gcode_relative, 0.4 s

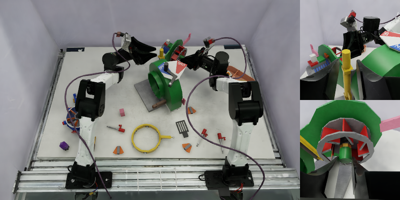R 548 -143 166, 65 76 0, 71 -60 -37, 22. L 508 15 265, 9 -94 33, -99 -10 -1, 31. Camera -165 18 971, 51 2 -86, -1 -100 -2

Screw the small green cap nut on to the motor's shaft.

T1 G91 G1 X1.5 Y0.1 Z-0.3 A10.4 B12.0 C1.0 S0.0
T2 G91 G1 X0.0 Y0.0 Z0.0 A0.0 B0.0 C0.0 S31.6
